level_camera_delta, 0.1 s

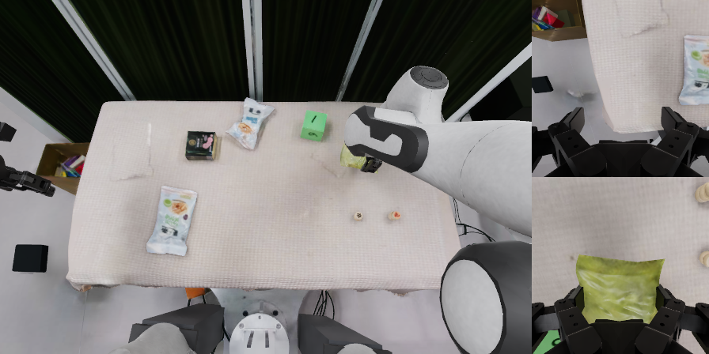R 294 753 347, -3 100 -4, -21 -4 -98, 73. L -506 586 192, -1 100 1, 99 1 -13, 85. Camera 853, 0 94 35, 100 0 0

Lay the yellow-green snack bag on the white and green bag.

R459498485501483498490 L500500500
